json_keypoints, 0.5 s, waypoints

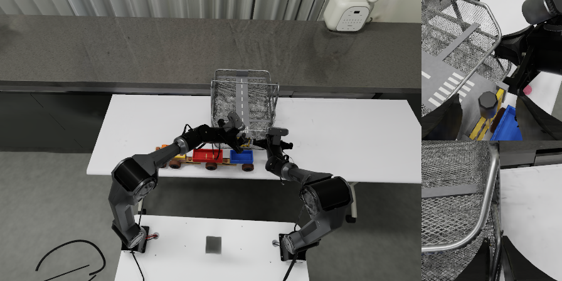R 416 -227 119, 90 -7 -43, -8 -100 -1, 7. L 361 -97 188, 40 -71 -58, -87 -49 1, 46. Camera -130 -2 938, 52 3 -85, 5 -100 -1
{"right": {"points": [308.1, -219.2, 170.2, 417.4, -213.8, 119.2, 415.2, -241.1, 119.0]}, "left": {"points": [313.8, -10.9, 257.0, 332.2, -112.8, 187.9, 390.1, -80.4, 187.4]}}

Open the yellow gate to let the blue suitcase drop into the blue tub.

{"right": {"points": [308.1, -219.3, 170.2, 417.2, -216.1, 119.1, 415.3, -239.3, 118.8]}, "left": {"points": [313.9, -12.4, 260.8, 352.1, -104.1, 192.5, 372.0, -93.1, 192.7]}}
